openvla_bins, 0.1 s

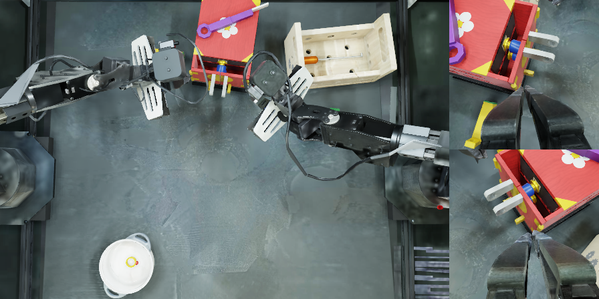R 57 -118 814, -57 -42 71, 62 -78 4, 0. L -82 -142 817, 68 -12 72, 21 98 -3, 0. Camera 952, 2 -7 -100

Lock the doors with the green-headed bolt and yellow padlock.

138 130 131 127 131 121 0 120 126 131 128 126 135 57
